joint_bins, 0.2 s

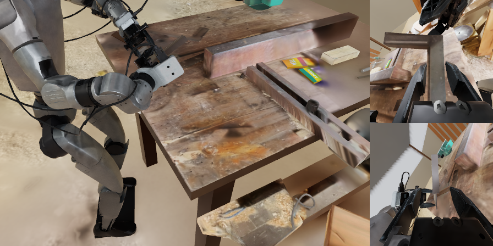R joints -32 -32 -23 17 46 74 66, 321 -131 140, 42 91 5, 50 -18 -85, 57. L joints -53 37 -48 -34 -30 54 -6, 291 -68 113, 49 -76 -43, -84 -29 -45, 33. Camera 296 -749 497, 10 71 -70, 99 -13 1

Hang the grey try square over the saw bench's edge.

123 136 128 128 127 128 119 174 128 128 128 128 128 128 128 0
